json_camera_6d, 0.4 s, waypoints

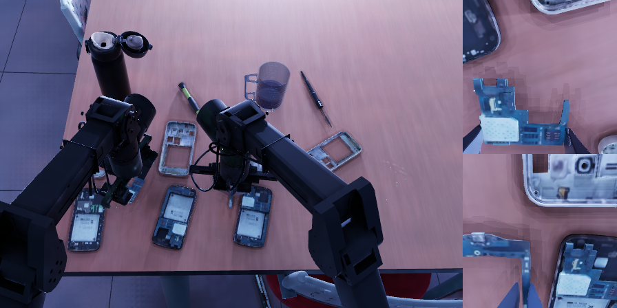R 1 79 929, -5 53 85, 99 10 -1, 5. L -202 69 919, -7 54 84, 40 -76 52, 58. Camera 868, 6 -51 -86
{"right": {"position": [0.001, 0.079, 0.929], "rotation": [0.089, -0.841, 0.533, 0.995, 0.100, -0.007], "gripper": 0.005}, "left": {"position": [-0.202, 0.069, 0.919], "rotation": [-0.916, -0.367, 0.162, 0.395, -0.758, 0.518], "gripper": 0.058}}

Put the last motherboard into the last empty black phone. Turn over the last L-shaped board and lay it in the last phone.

{"right": {"position": [0.000, 0.076, 0.925], "rotation": [0.072, -0.852, 0.519, 0.996, 0.092, 0.012], "gripper": 0.000}, "left": {"position": [-0.201, 0.065, 0.915], "rotation": [-0.912, -0.374, 0.167, 0.405, -0.761, 0.507], "gripper": 0.018}}
